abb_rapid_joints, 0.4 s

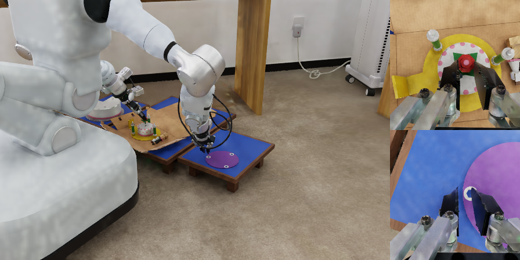R joints -58 24 -22 99 64 -17 13, 357 -323 128, 48 15 -86, 30 -95 0, 15. L joints 31 -52 52 -111 -76 20 -58, 362 19 186, 53 -20 -82, -35 -94 1, 19. Camera -823 -1100 959, 73 51 -46, 58 -82 0
T_ROB_R: MoveAbsJ [-57.5,23.9,-22.3,98.9,64.0,-17.0,12.7], vmax, fine, tool0;
T_ROB_R: g_MoveTo 15.1;
T_ROB_L: MoveAbsJ [31.3,-52.3,51.8,-111.1,-76.2,19.9,-57.5], vmax, fine, tool0;
T_ROB_L: g_MoveTo 18.8;

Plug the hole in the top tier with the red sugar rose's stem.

T_ROB_R: g_MoveTo 14.5;
T_ROB_L: MoveAbsJ [31.6,-52.7,52.2,-109.9,-75.6,19.2,-56.6], vmax, fine, tool0;
T_ROB_L: g_MoveTo 16.6;
